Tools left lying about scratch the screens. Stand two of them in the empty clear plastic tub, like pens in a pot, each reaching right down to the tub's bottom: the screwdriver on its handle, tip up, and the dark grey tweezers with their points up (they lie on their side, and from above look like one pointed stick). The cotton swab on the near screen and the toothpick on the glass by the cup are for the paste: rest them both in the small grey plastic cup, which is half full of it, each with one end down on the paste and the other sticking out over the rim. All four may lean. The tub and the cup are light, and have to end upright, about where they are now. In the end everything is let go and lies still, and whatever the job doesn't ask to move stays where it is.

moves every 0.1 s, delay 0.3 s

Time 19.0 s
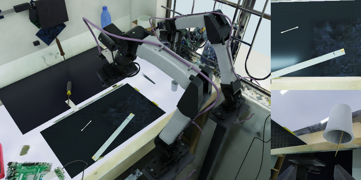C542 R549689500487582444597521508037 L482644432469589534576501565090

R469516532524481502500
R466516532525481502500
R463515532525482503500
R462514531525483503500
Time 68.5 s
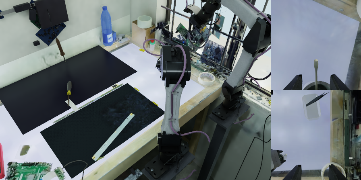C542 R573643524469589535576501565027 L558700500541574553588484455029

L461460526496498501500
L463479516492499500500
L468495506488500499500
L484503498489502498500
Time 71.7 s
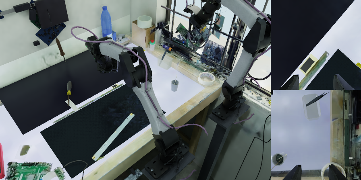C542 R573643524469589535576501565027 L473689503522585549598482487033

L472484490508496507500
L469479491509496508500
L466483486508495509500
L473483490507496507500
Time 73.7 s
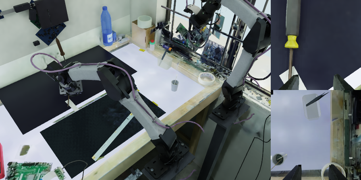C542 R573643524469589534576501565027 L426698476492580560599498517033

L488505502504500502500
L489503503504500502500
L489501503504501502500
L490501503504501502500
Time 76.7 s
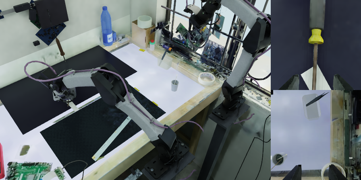C542 R573643524469589534576501565027 L418703474488577563598500519033

L499499501
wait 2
L500500504
L501502506500502499500
L502504508
L504505510500503499500
L507507509500503498500
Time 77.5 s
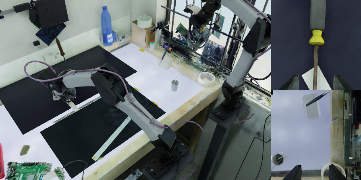C542 R573643524469589534576501565027 L417703474488577563598500519033

L507506509500504498500
L507505511500504498500
L508505512499505498500
L509505513499505498500
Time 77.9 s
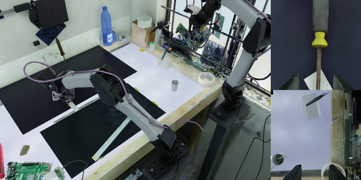C542 R573643524469589534576501565027 L416705475488576564598500519033

L509507513499505498500
L509508511499504498500
L508508510499504498500
L508509507499503498500
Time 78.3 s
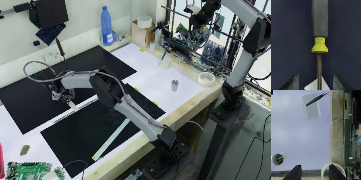C542 R573643524469589534576501565027 L416706477490576564599500516033

L509509506499503498500
L510510504499502498500
L510511504499502498500
L511514504498502497500
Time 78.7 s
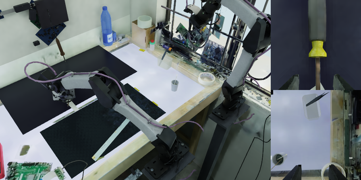C542 R573643524469589534576501565027 L416708479492576564599499514033

L511514504498502497500
L510515504499502498500
L510516504499502498500
L509516504
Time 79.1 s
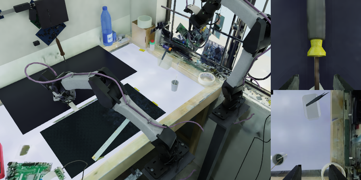C542 R573643524469589534576501565027 L417709479492576564599498514033

L508515504
L508514504
L509515504
L509515503
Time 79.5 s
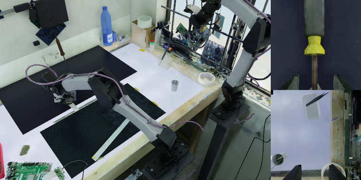C542 R573643524469589534576501565027 L417712479493577564599498514033

L509515503499502498500
L510516503499502498500
L500500500500500500500
L500500500
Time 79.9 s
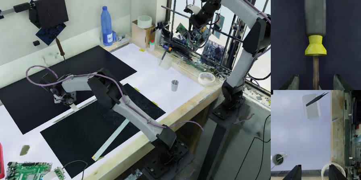C542 R573643524469589534576501565027 L417713479492576564599499514033

hold
L502501502
L503501502
L503502501
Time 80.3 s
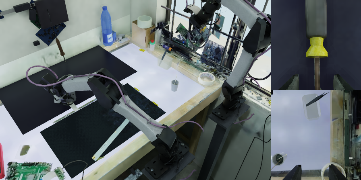C542 R573643524469589534576501565027 L416713479492575565599499513033

L504502501
L504502501
L504502501499500499466
L504502501499500499466
L504502501499500499487
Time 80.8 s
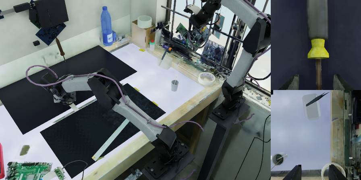C542 R573643524469589534576501565027 L416713480491575565599500513033

L504503500
L504503500
L503502500
L501489501500500499496
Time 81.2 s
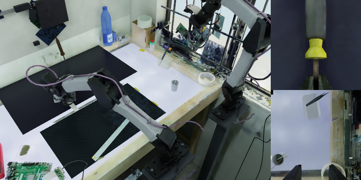C542 R573643524469589534576501565027 L416713480491575565599500513005

L499476503502499499496
L509467509504495498496
L519461516507491497496
L533462512504489498496
L538455514503490502496
L535453513501491506496
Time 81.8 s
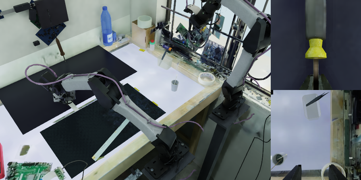C542 R573643524469589534576501565027 L417712479492575565599497516005

L531458509500490508496
L530467503499489507496
L531474499498489506496
L532476498498489506496
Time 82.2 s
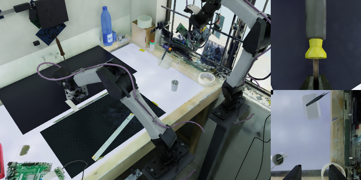C542 R573643524469589534576501565027 L432707481492577563597491523005

L533477498499489507496
L533476498499490507496
L532477498500489507496
L531478499500489507496
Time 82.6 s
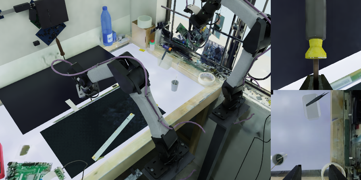C542 R573643524469589534576501565027 L446705480487581558595493531005

L532481497500489507496
L533483497501488507496
L533484497501488507496
L532484497502487507496
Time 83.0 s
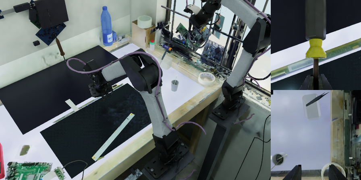C542 R573643524469589534576501565027 L461704478483583553593496537005

L531484498503487508496
L532485498505486508496
L531485498505486508496
L531486498507485507496
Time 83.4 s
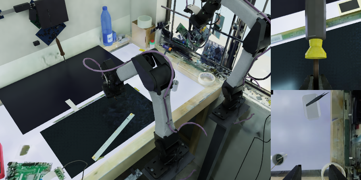C542 R573643524469589534576501565027 L475704476478585548590499543005

L529487497508484507496
L526487497509484507496
L515487498508486507496
L508489500509487507496
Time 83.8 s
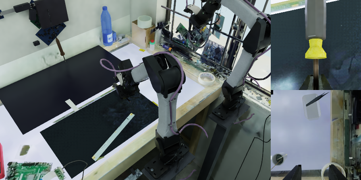C542 R573643524469589534576501565027 L490705474473584546587501550005

L504491500509488507496
L505493499508490506496
L505492500508492506496
L502490502509492506496
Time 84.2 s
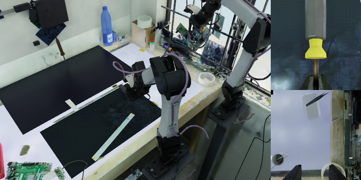C542 R573643524469589534576501565027 L499706473467583546582501557005

L500489502508493506496
L499488503508493506496
L499489502507494506496
L500490501507494506496
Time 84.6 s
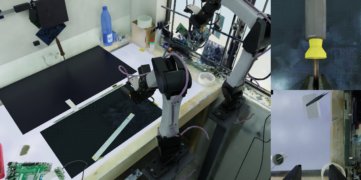C542 R573643524469589534576501565027 L503709472465582546580501560005

L499491500506495505496
L497490501506495505496
L495488502505495505496
L494488502505496505496
